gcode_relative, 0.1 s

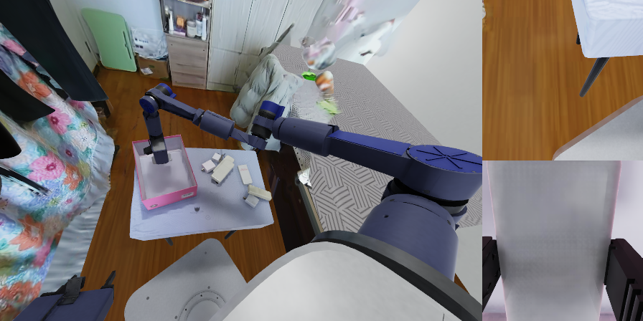R 649 -152 87, -1 0 -100, 97 -24 -1, 39. L 345 160 116, 54 -34 -77, -53 -85 1, 82. Base. Head -40 62. Camera 205 -47 745, 32 -51 -80, -59 -76 25

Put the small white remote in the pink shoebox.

T1 G91 G1 X0.2 Y-0.2 Z-5.8 A0.0 B0.0 C0.0 S28.4
